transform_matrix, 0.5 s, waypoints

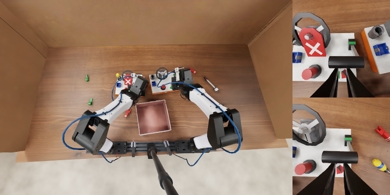R 398 -171 97, 57 8 -82, 14 -99 1, 16. L 362 79 100, 59 -2 -81, -6 -100 -2, 16. Camera 31 33 899, 31 -1 -95, -2 -100 0
right matrix: 0.809 0.143 0.570 0.398 0.121 -0.990 0.077 -0.171 0.575 0.006 -0.818 0.097; gripper: 0.016
left matrix: 0.806 -0.057 0.589 0.362 -0.057 -0.998 -0.019 0.079 0.589 -0.018 -0.808 0.100; gripper: 0.016

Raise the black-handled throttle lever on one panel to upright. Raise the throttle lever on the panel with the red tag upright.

right matrix: 0.785 0.143 0.602 0.447 0.114 -0.990 0.086 -0.162 0.608 0.001 -0.794 0.118
left matrix: 0.788 -0.064 0.612 0.414 -0.056 -0.998 -0.033 0.073 0.613 -0.008 -0.790 0.120
